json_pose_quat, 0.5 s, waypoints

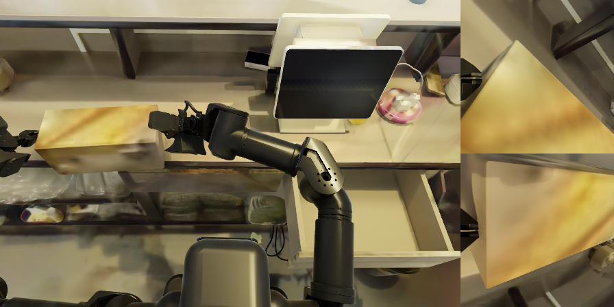R 568 195 155, 42 68 -60, 87 -11 49, 0. L 528 582 164, 71 -40 -58, -66 -66 -35, 0. Camera -2 2 958, 51 -3 -86, -1 -100 2
{"right": {"position": [0.568, 0.195, 0.155], "rotation": [0.079, -0.601, -0.662, -0.440], "gripper": 0.000}, "left": {"position": [0.528, 0.582, 0.164], "rotation": [0.014, 0.789, -0.411, 0.456], "gripper": 0.000}}

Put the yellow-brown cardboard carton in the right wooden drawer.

{"right": {"position": [0.562, 0.201, 0.165], "rotation": [0.085, -0.594, -0.665, -0.445]}, "left": {"position": [0.530, 0.573, 0.172], "rotation": [0.022, 0.782, -0.420, 0.460]}}
